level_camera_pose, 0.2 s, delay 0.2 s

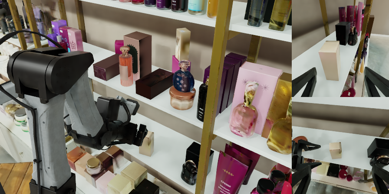R -51 549 683, 41 51 76, 88 0 -47, 96. L -87 693 819, 95 14 -27, -28 3 -96, 77. Camera 487, 0 53 85, 100 1 0
R487637421541551576588500453096 L478673455595514473472503404077

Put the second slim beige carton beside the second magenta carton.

R487637421541551576588500453098 L480679457596515476476501403078
